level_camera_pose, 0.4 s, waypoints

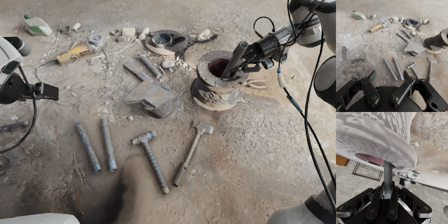R 234 566 627, -88 35 -32, 43 31 -85, 28. L -359 436 371, 2 87 49, 100 -2 -1, 89. Camera 845, -2 81 59, 100 2 0
R559642407412535468543531415028 L410609343502587549600498499089

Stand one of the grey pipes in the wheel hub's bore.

R559647409412535467544531416000
